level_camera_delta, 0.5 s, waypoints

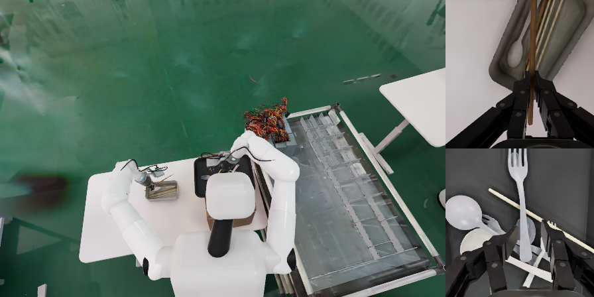R -31 1215 599, -28 95 14, -5 -16 99, 28. L -460 1408 597, 3 98 20, 52 15 -84, 5. Camera 1581, -1 85 52, 100 2 0

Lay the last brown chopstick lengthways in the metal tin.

R505503500502494497501 L490559500505519513495
